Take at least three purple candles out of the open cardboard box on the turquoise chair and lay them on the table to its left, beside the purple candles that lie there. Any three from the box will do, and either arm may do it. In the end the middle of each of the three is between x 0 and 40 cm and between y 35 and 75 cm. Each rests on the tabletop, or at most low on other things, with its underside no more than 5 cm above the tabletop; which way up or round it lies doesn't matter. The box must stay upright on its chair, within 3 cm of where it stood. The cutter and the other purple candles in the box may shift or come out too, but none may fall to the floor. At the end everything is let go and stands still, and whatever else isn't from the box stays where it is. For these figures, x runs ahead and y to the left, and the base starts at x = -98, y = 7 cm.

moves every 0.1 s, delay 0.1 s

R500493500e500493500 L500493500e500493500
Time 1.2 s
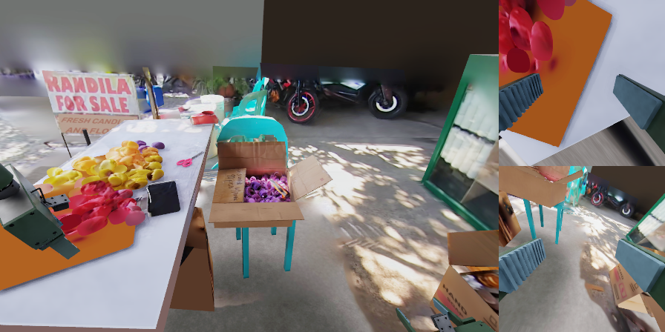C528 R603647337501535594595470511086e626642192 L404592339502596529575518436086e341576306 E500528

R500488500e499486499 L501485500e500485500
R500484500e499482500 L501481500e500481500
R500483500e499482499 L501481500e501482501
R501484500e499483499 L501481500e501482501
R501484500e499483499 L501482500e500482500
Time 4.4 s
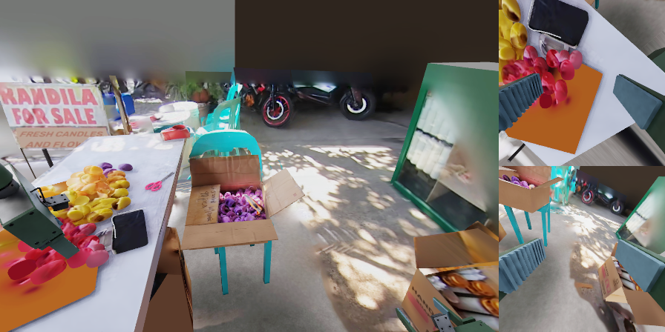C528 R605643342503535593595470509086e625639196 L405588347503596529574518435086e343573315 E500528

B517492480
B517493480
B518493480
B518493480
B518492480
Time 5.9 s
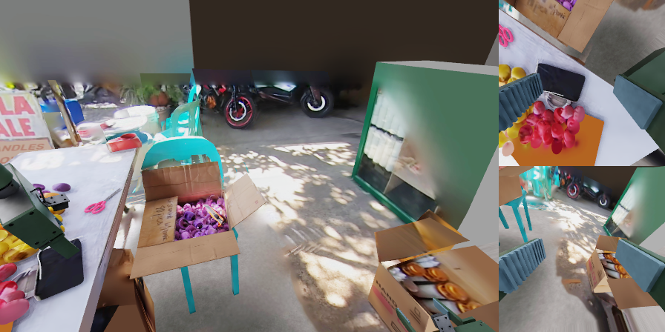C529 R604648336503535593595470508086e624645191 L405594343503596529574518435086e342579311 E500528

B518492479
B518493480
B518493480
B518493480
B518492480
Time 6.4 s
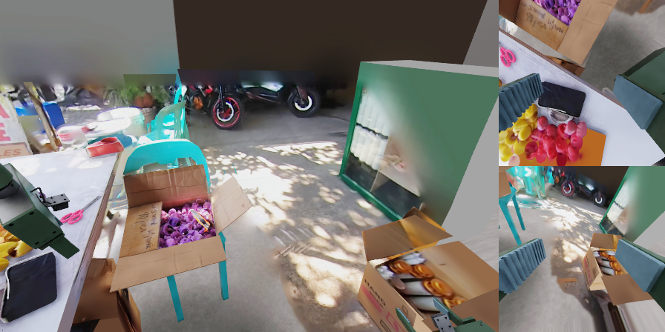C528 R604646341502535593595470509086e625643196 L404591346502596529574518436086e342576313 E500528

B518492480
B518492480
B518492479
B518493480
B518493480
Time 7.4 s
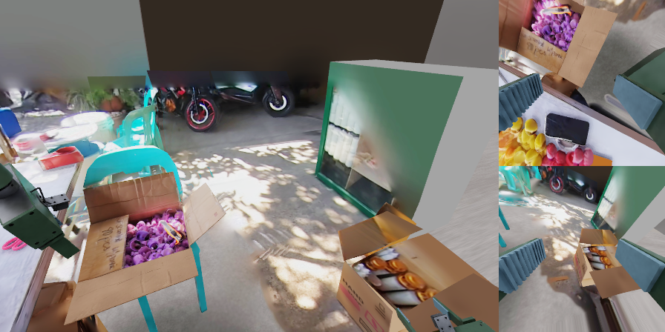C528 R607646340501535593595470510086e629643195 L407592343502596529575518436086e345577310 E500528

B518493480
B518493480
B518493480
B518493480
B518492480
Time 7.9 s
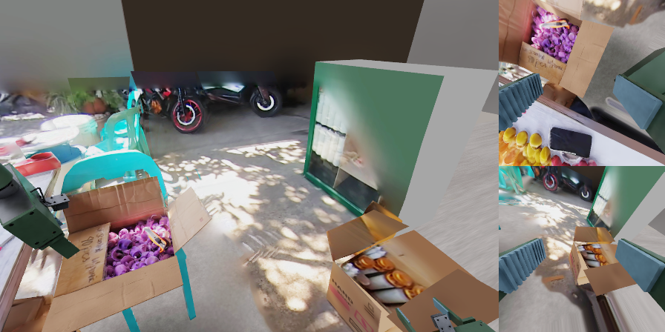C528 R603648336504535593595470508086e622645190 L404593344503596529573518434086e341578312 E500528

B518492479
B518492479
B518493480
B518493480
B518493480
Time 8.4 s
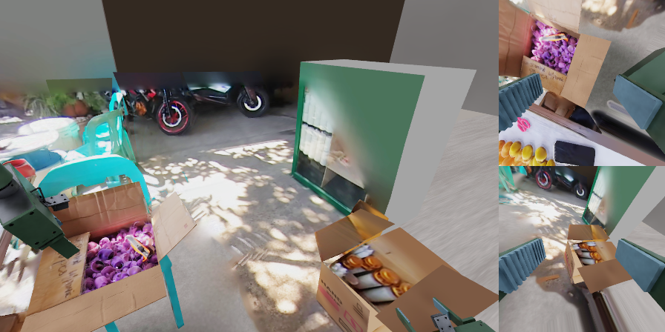C528 R606647338503535593595470508086e625644192 L406592345503596529574518435086e344577313 E500528

B518493480
B518493480
B518493480
B518493480
B518493480
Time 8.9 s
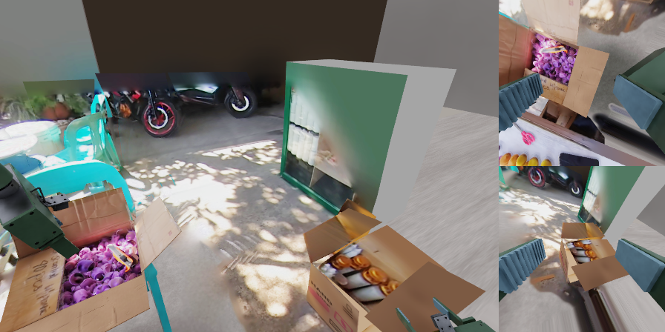C528 R602647337502535593595470509086e622644191 L402593341503596529574518435086e340578309 E500528

B518493480
B518493480
B518493480
B518492480
B518492480
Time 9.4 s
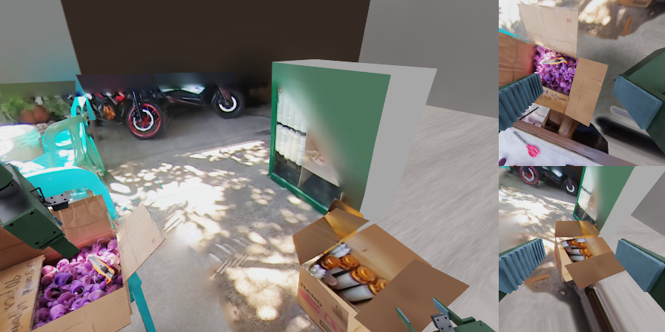C528 R605647340502535593595470510086e626644194 L405592344502596529575518436086e342577311 E500528

B518493480
B514495485
B509497490
B505499495
hold
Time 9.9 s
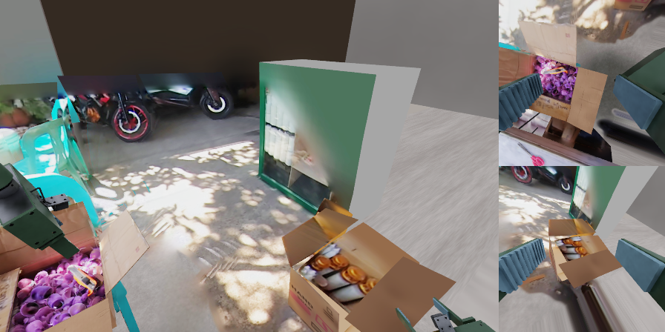C528 R604645340501535593595470510086e626642194 L404591342502596529575518436086e342576308 E502530

hold
hold
hold
E760559
E760559
E714522
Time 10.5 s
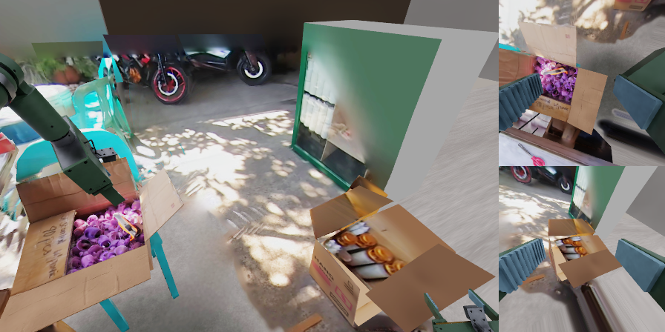C535 R617643316516535592595470495086e615640169 L420589351507596529564518425086e353574328 E518536

E646502
E573500
E518500
hold
hold
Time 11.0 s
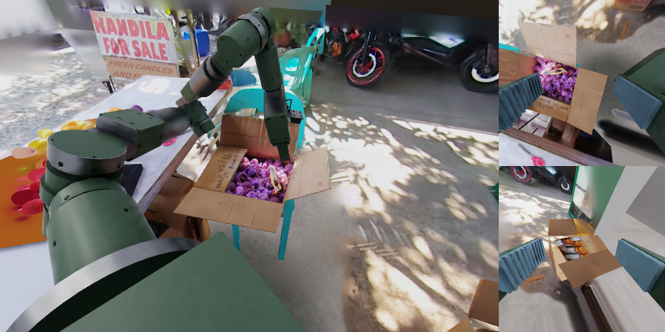C540 R644645222574535557567470432086e543642114 L523591380525596516496518402086e456575409 E552540

L498500512499500501500
L496501525499499502500
L494502537498498503500e466488505
L493503544498498503500e462485505
L491502551498498503492
L491502554497498504492
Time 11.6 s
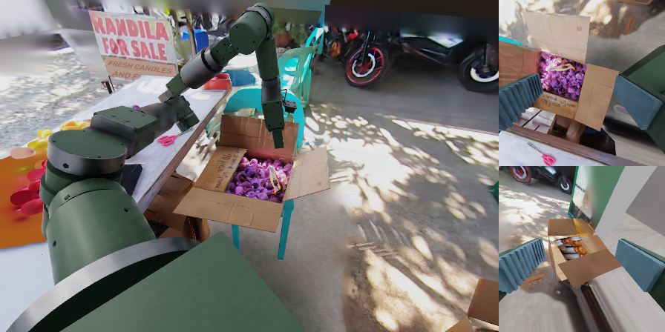C540 R644645222574535557567470432086e543642115 L520592400519597513495514401081e445572411 E552540

L491504555497497504492
L492506554497498504494
L491511554497498504492
L492514551497498504493
L493523548497497504492
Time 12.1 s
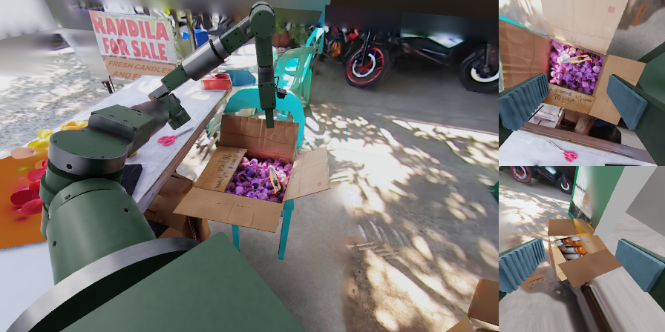C540 R644645222574535557567470432086e543642114 L515597429511599507498508400068e440571411 E552540

L493531543497497504494
L494540536497498504492
L496546529498498504494
L496551519497498504500
L497553511497499504500
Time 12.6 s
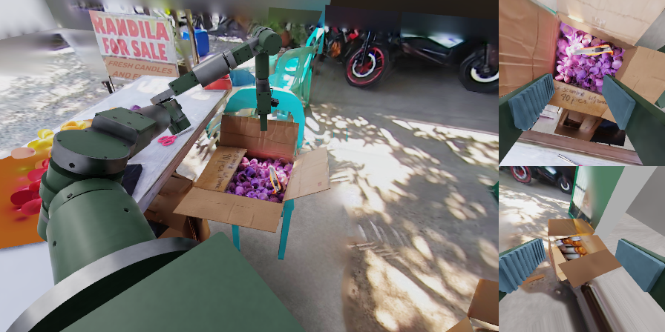C540 R644645222574535557567470432086e543642114 L512618447504600503502503400058e441576410 E552540

L499555506498499504500
L500554501498499503500e505525494
L499550499
L499544499
L499533500
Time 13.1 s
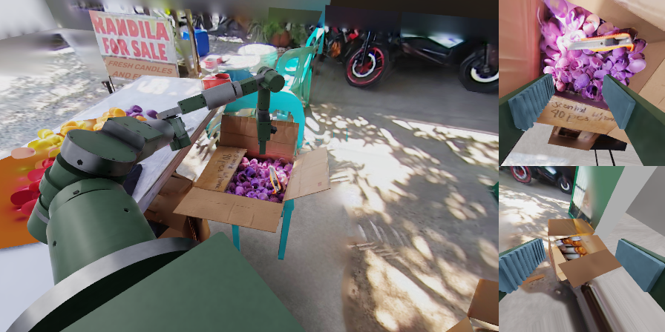C540 R644645222574535557567470432086e543642114 L512645448500600500503500400058e442587408 E552540

L499525500
L500512500
L500503499
hold
hold
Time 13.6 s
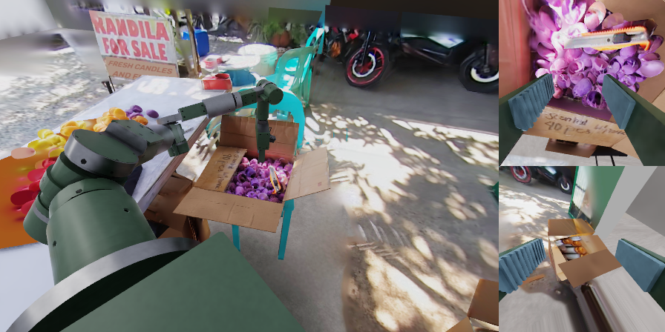C540 R644645222574535557567470432086e543642114 L511652448500600500503500400058e441588407 E552540

Le496486504
Le493472508
Le493467509
L499499501e495463508
Le496460508
L498497503e497455507
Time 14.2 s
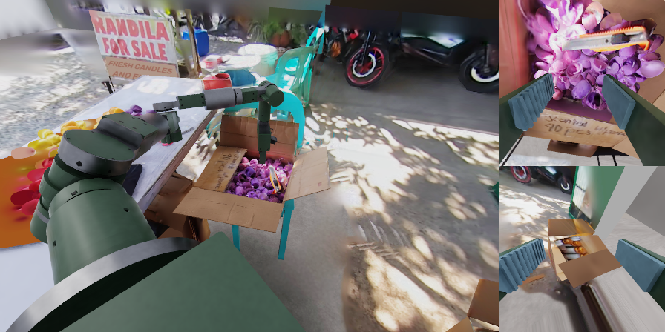C540 R644645222574535557567470432086e543641114 L513652448499600500501500400058e440577410 E552540

L497499502e499454506
L496500502e500462503
L495501502e501468501
L494500501e502470501
L496501501e503474500
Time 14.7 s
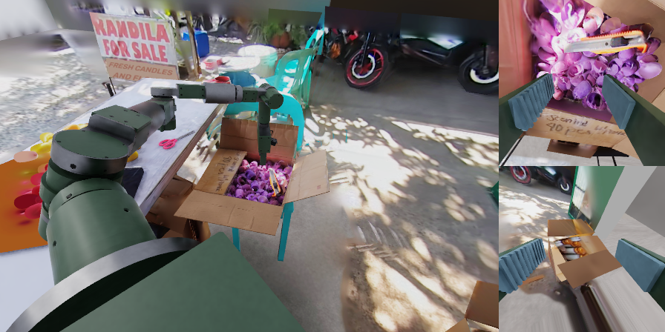C540 R645647215575535556566470431086e541638109 L515654443500600500501500400058e442567406 E552540

R499503500 L497505500e505479500
R499506500 L496509499e506483499
R499507500 L497509499e506487499
R499508499 L498509500e507489498
R499509499 L498510500
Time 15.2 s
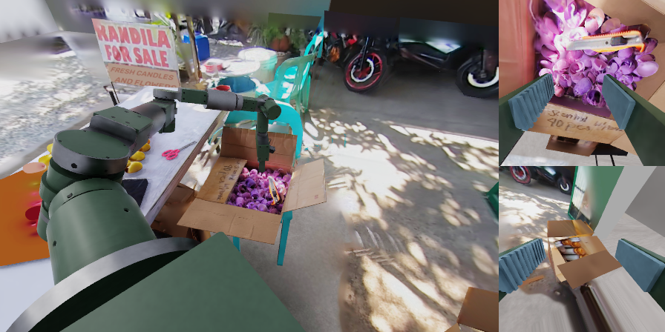C540 R646656218574535557567470432086e540638111 L511663444500600500504500400058e441569406 E552540

R499510500 L499510499
R499511500 L500511500
R499509500 L500510500
R500507500 L500507500
R500504500 L500503500
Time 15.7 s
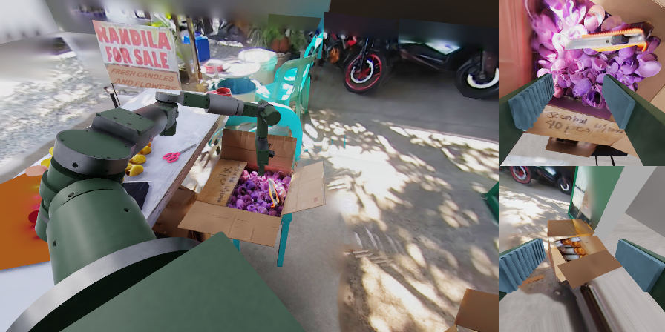C540 R645664217575535556566470431086e538641111 L513671445500600500503500400058e443574407 E552540

R500502500 L500502500
hold
hold
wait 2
L499508502
L498517503
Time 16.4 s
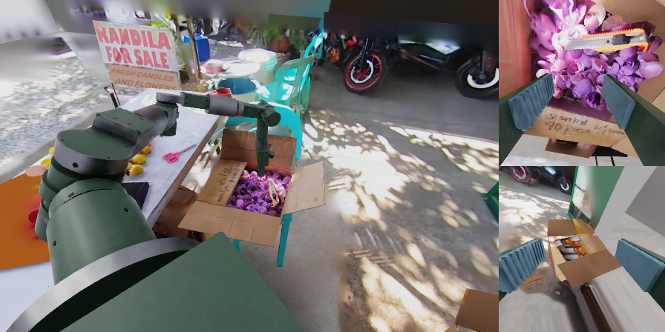C540 R645665217575535556566470431086e538641111 L513673445500600500503500400058e443577406 E552540

L498524504
L498528504e505530493
L499528501e505534492
L500528499
L499524499
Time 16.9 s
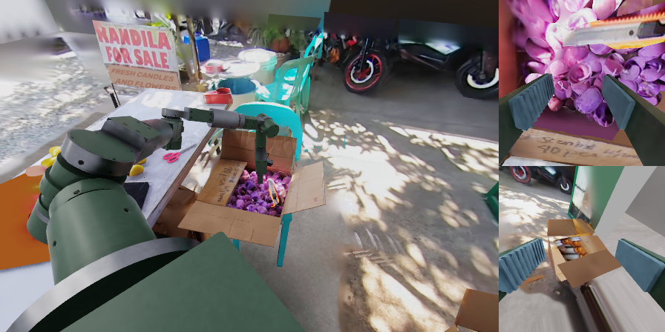C540 R645665217575535556566470431086e538641111 L512687446499600500503500400058e445587404 E552540

L500518500
L501513500e503522492
L501510499e502525491
L499507497499500501460
L499502498499500501460
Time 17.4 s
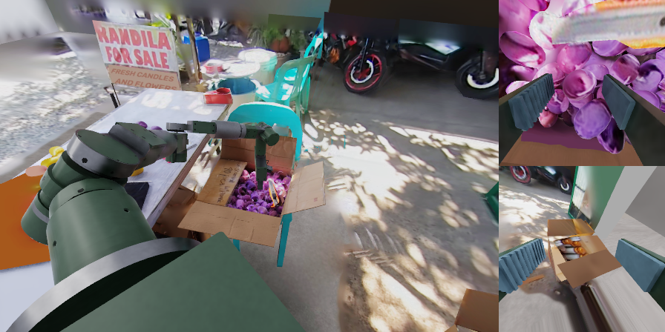C540 R645665217575535556566470431086e538641111 L512694446499600500502500400042e447595401 E552540

L500499500500500500460
L500500500500500500465
L500500500500500500465
L500499500500500500465
L500490500
L500481500
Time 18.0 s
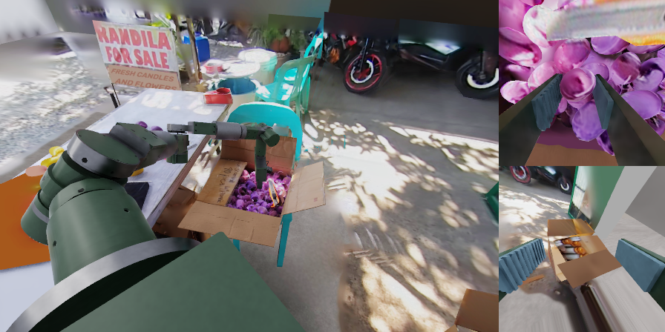C540 R645665217575535556566470431086e538641111 L512693446499600500502500400035e447595401 E552540

L500469501
L500461501e489490503
L500464501e491493502
L499468501
L499482501
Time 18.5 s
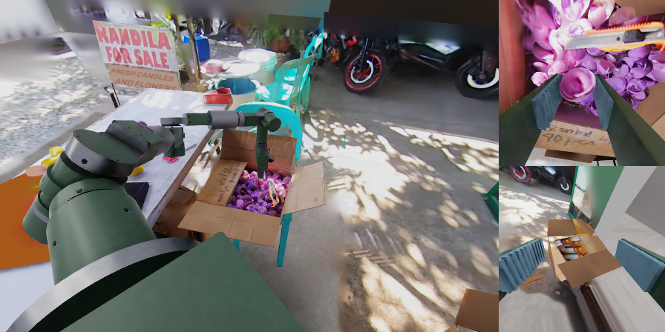C540 R645665217575535556566470431086e538641111 L512675446499600500502500400035e444590403 E552540

L500494501
hold
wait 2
L497485501
L494470502
L489458505
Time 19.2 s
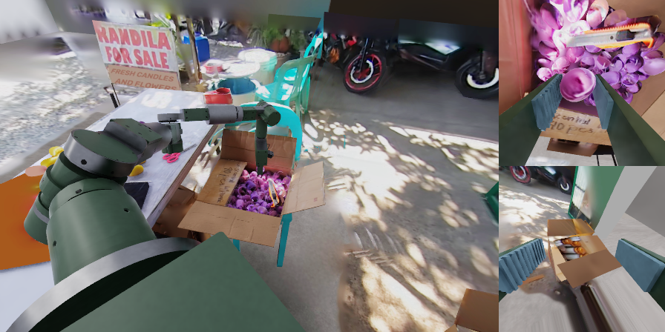C540 R645665217575535556566470431086e538641111 L511668447499600500502500400035e440585404 E552540

L486451506
L478446508
L470444511
L461448514
L455453515
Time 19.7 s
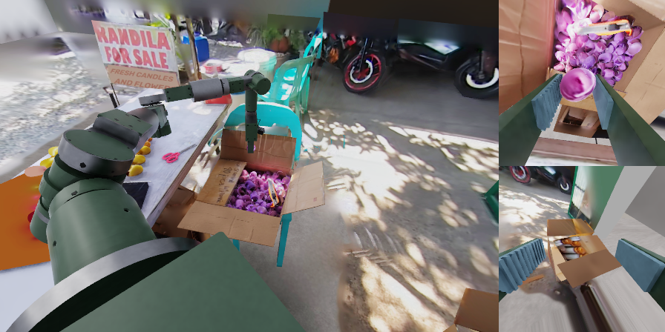C540 R645665217575535556566470431086e538641111 L498641451499600500502500400035e429573405 E552540

L447463517
L443471519
L440480519
L437486520
L437493520
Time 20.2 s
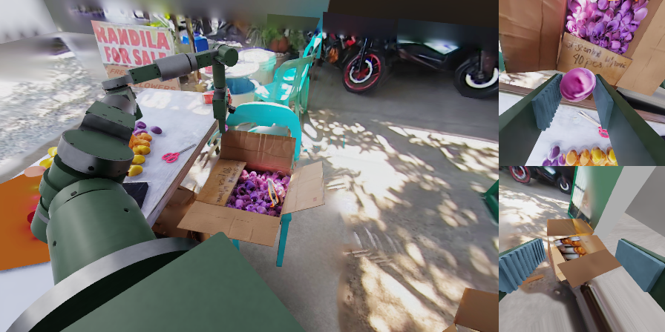C540 R645665217575535556566470431086e538641111 L467626461499600500501500400035e411560402 E552540

L437498520
L437500519
L437499519
L436501519
L437504519
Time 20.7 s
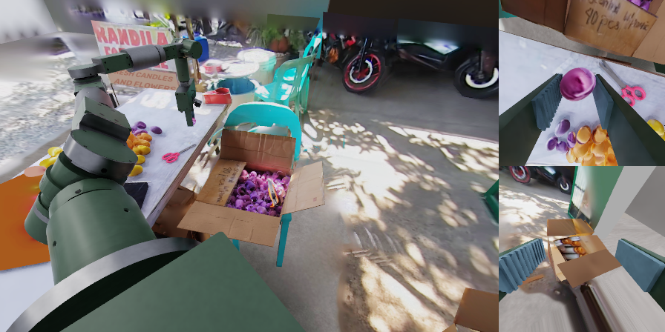C540 R645665217575535556566470431086e538641111 L433626471499600499501499400035e400553397 E552540

L450516515
L464527511
L478531506
L490531503
L497523501
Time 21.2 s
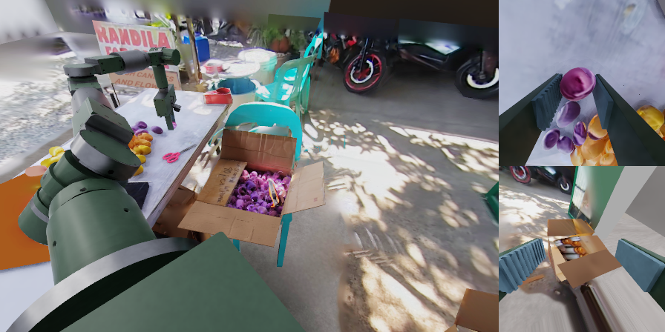C540 R645665217575535556566470431086e538641111 L416638477499600500503500400035e399553397 E552540

L499514500
L500507499500500500518
L500501499500500500518
L500499500500500500513
hold
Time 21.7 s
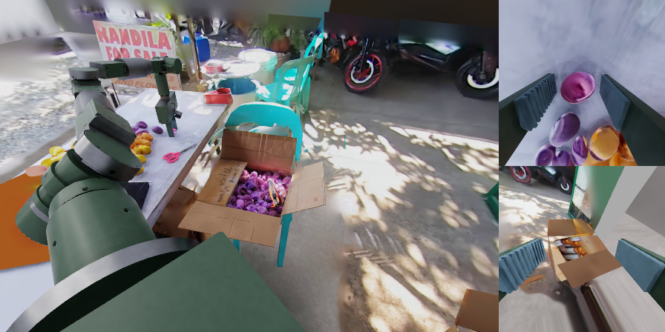C540 R645665217575535556566470431086e538641111 L416642477499600500502500400052e400554397 E552540

hold
hold
hold
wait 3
L501486500
L501472499
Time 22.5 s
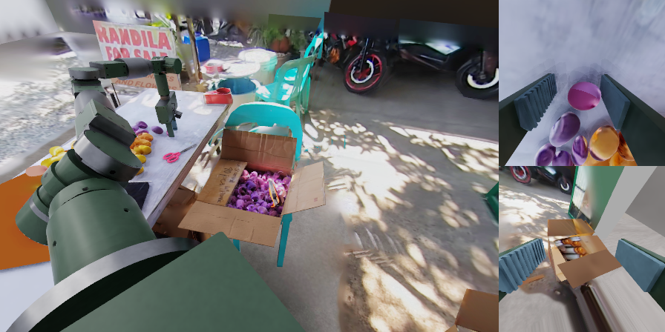C540 R645665217575535556566470431086e538641111 L416641476499600499502499400052e398553396 E552540

L513464490501498499500
L525462482
L538477471500493500500
L548491464500487500500
L549497462500486500500
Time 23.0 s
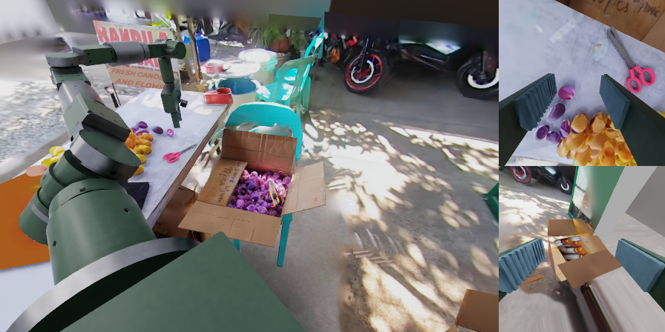C540 R645665217575535556566470431086e538641111 L432627465500600500515500401052e394545393 E552540

L551498461500486500500
L551499462500487500500
L552500461500487500500
L552500461500486500500
L552500462500487500500
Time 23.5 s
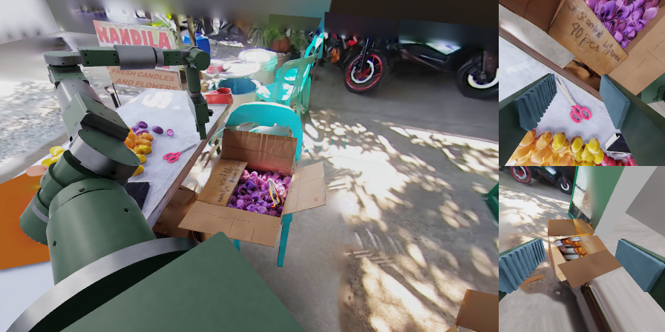C540 R645665217575535556566470431086e538641111 L460627444499600500543500410052e396547394 E552540

L552502462500487500500
L553505461500487499500
L552511463500487499500
L552516463500487500500
L550524464500487500500
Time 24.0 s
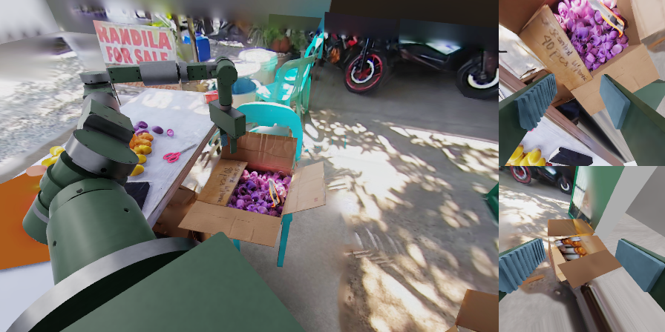C540 R645665217575535556566470431086e538641111 L487631424500600500566501425052e408561400 E552540

L548530466500487500500
L543540470499487500500
L537547474500487499500
L529553480500490499500
L524558484499494500500
